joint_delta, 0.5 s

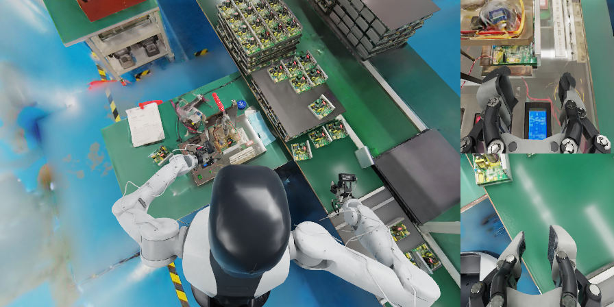R joints -24 28 -17 -112 -8 -3 -5, 275 -546 216, 73 -1 -68, -2 -100 0, 31. L joints 57 -44 -33 -87 51 -22 -7, 441 114 142, 44 -73 -52, -86 -51 -1, 59. Camera 77 23 1299, 31 0 -95, 3 -100 1

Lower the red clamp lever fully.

R495462524490438463508501 L540604443406395489478501
